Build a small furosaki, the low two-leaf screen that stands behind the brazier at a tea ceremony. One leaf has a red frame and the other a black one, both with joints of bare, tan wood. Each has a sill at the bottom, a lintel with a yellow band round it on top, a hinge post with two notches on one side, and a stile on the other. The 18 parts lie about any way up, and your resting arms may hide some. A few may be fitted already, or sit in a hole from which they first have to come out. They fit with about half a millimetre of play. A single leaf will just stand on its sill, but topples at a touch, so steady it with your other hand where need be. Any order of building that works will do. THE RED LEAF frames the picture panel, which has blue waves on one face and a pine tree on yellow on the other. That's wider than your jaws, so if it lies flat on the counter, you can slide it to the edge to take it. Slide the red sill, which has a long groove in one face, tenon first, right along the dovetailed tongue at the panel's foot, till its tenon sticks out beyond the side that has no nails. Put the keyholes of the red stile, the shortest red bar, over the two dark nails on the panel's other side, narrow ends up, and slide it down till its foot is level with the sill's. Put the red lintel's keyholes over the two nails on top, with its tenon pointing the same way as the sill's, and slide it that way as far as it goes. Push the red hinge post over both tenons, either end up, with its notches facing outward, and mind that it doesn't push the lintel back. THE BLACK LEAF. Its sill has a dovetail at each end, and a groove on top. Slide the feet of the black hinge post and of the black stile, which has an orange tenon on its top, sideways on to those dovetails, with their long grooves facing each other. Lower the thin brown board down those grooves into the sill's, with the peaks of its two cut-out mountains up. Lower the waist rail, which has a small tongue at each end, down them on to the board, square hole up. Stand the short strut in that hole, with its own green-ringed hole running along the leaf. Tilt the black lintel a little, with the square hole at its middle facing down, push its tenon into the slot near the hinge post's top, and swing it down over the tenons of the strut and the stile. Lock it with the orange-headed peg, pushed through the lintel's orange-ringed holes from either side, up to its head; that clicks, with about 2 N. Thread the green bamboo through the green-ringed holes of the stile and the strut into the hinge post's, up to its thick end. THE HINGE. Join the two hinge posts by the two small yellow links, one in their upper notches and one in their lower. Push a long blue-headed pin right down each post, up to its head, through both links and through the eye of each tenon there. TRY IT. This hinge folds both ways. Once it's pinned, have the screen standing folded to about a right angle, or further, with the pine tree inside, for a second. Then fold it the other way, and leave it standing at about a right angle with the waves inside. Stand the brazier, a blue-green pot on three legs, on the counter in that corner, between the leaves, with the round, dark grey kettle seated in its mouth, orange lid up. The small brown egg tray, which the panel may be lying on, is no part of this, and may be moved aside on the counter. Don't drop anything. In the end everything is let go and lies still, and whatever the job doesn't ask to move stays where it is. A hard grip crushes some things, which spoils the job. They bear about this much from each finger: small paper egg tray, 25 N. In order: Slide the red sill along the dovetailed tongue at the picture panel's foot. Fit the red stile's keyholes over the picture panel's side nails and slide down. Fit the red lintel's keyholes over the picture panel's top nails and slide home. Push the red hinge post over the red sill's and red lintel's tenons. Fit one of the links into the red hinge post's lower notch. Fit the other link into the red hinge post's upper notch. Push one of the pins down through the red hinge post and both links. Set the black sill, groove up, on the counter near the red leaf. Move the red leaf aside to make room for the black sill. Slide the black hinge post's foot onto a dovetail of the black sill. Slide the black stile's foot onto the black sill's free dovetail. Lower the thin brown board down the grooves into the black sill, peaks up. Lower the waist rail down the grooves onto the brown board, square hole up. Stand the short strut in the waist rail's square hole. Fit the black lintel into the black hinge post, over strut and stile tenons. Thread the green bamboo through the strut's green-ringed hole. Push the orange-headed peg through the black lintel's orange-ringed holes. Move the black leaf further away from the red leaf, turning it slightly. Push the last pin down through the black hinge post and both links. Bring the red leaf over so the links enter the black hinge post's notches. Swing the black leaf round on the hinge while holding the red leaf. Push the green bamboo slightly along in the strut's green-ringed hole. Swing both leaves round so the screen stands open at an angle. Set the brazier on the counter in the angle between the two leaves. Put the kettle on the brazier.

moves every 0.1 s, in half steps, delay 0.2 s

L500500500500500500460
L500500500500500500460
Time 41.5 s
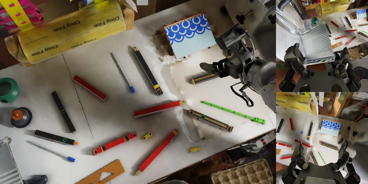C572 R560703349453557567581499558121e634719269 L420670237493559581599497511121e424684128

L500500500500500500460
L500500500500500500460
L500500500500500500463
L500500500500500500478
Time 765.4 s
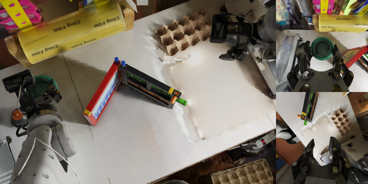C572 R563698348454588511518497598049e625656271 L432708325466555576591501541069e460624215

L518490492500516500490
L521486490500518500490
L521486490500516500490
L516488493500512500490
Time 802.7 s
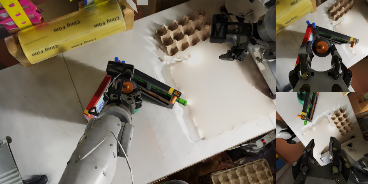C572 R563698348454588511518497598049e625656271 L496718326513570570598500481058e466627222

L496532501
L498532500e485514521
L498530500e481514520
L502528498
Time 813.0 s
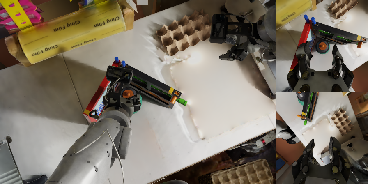C572 R564698348454588511518497598049e625656271 L495724327513569571598500481068e457631227

L497478497
L490478492
L486474491
L484476490500498500500
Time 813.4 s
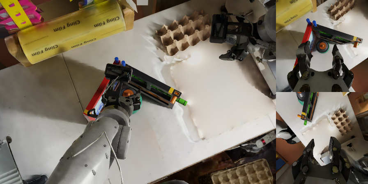C572 R564698348454588511518497598049e625656271 L495721326513569571598500481068e457630225

L483474492
L486478491
L482484490500498500500
L476492487
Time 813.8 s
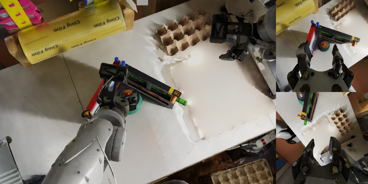C572 R564698348454588511518497598049e625656271 L492715325513569571598500482068e455627220

L472494486500496502500
L472494486
L476494487
L474496486498498500500
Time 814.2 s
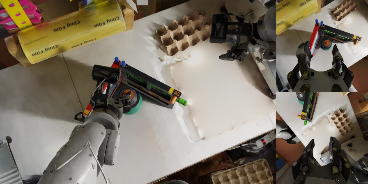C572 R564698348454588511518497598049e625656271 L487713322511569572599500484068e453626217

L472496486
L470496485500496500500
L472496486
L474496486
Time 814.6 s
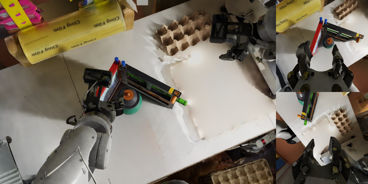C572 R564698348454588511518497598049e625656271 L482712320511569572599500485068e450625213

L474496488
L472498486500496500500
L472498486
L472496486
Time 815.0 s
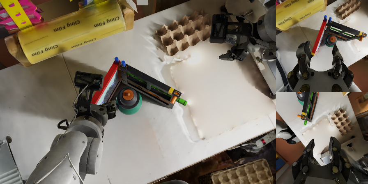C572 R564698348454588511518497598049e625656271 L477711318510569572599500487068e448624210

L474496488500498500500
L474496486
L474496486498498500500
L472496486498496500500
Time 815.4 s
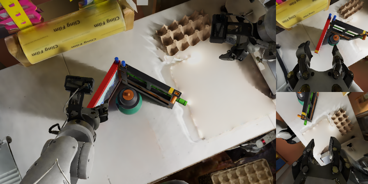C572 R564698348454588511518497598049e625656271 L472710315508569572599500488068e445624206

L472496486
L474498486
L474498486500496500500
L476498487
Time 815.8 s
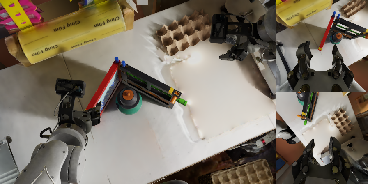C572 R564698348454588511518497598049e625656271 L466709313507569572600500490068e443623203

L478496487
L480498487
L482498490500498500500
L482498490
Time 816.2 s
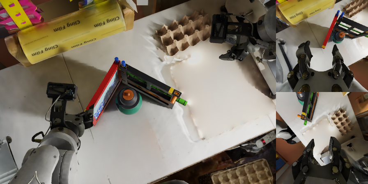C572 R564698348454588511518497598049e625656271 L462709311506569572600500492068e441623200

L486498491
L488500491
L489500494500498502500
L489500494
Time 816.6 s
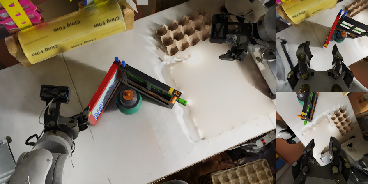C572 R564698348454588511518497598049e625656271 L459708309506569572600500493068e440623197

L491500494
L489500494
L491500494
L492500492498498500500
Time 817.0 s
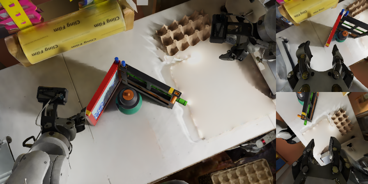C572 R564698348454588511518497598049e625656271 L457708308504569573600501493068e440623196

L493500492
L491498494
L491500494
L491500494
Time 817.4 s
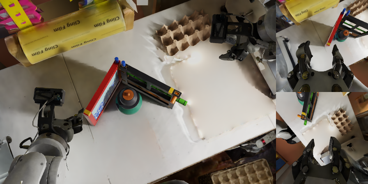C572 R564698348454588511518497598049e625656271 L455708307504569572600501494068e439623195

L493500494
L491500494
L491500494500498500500
L495500495
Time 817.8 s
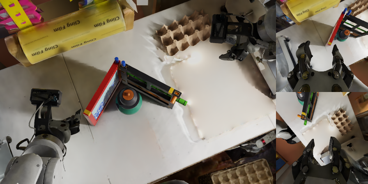C572 R564698348454588511518497598049e625656271 L453707307504569572600500494068e439623194

hold
hold
hold
hold
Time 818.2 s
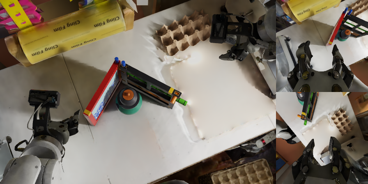C572 R564698348454588511518497598049e625656271 L452707306503569572600501495068e438623193

hold
hold
hold
hold
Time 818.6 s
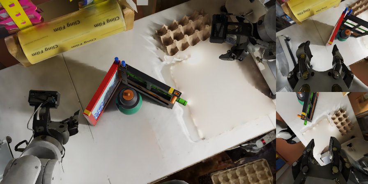C572 R564698348454588511518497598049e625656271 L452707306503569572600501495068e438623193

hold
hold
hold
hold
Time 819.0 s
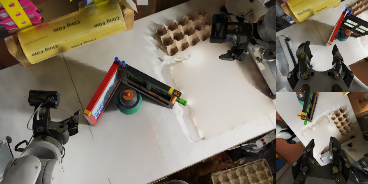C572 R564698348454588511518497598049e625656271 L452707306503569572600500495068e438623193

hold
hold
hold
hold
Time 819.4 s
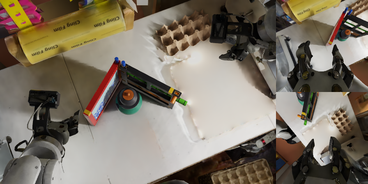C572 R564698348454588511518497598049e625656271 L452707306503569572600500495068e438623193

done
